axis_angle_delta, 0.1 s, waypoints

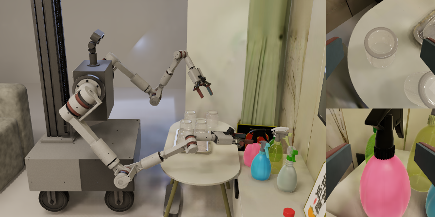R 855 -297 128, 94 29 -17, 29 -96 -1, 67. L 709 210 183, 44 -50 -75, -75 -66 0, 77. Base. Camera 443 -1883 867, -1 94 -34, 100 1 0

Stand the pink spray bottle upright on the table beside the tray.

right position: 1.6 0.5 -0.4; rotation: -0.94 -0.12 -0.31 0.5; gripper: 5.1
left position: 0.0 0.1 0.0; rotation: 0.09 0.41 0.91 0.6; gripper: 7.8
base: 0.0 0.0 0.0
